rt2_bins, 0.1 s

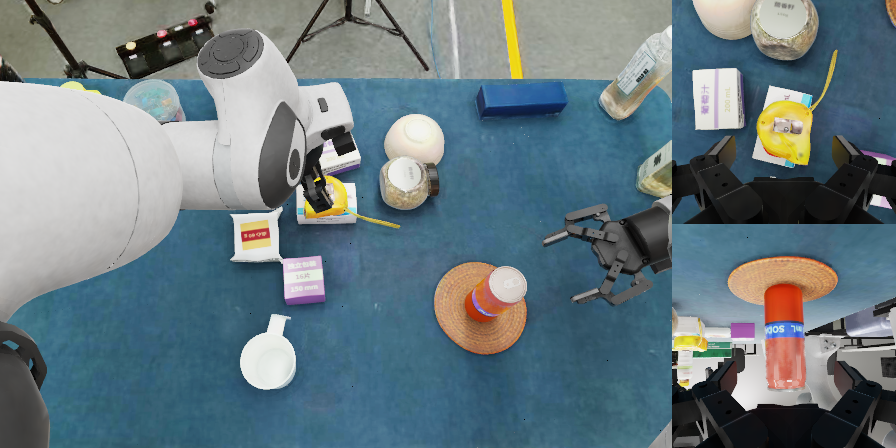R 358 -341 122, -31 88 -36, -95 -32 3, 85. L 496 30 133, 8 -24 -97, -96 -29 -1, 85. Camera 134 -4 831, 38 1 -93, 3 -100 0

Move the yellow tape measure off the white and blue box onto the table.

0 129 128 128 128 128 129 0 128 128 128 128 128 128 0
